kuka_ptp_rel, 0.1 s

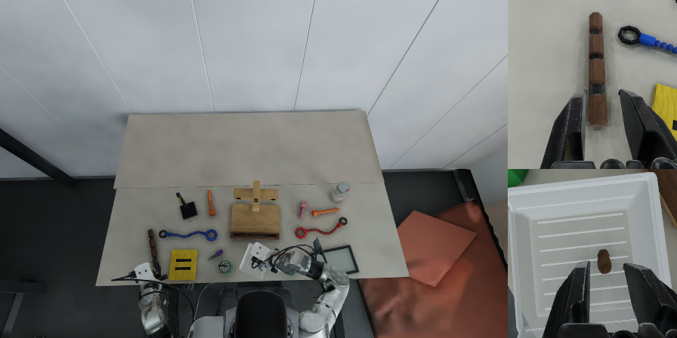R joints -56 -44 51 -25 78 66 -18, 227 -6 27, 23 47 -85, 89 -45 0, 25. L joints 22 34 49 -21 -44 49 -10, 195 389 52, 77 28 -57, 35 -94 1, 22. Camera 78 22 1104, 44 1 -90, 3 -100 1

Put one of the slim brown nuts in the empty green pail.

R: PTP_REL {A1 0.28, A2 0.50, A3 0.60, A4 0.55, A5 -1.14, A6 -0.53, A7 0.46}
R: GRIP(24.0)
L: GRIP(22.1)
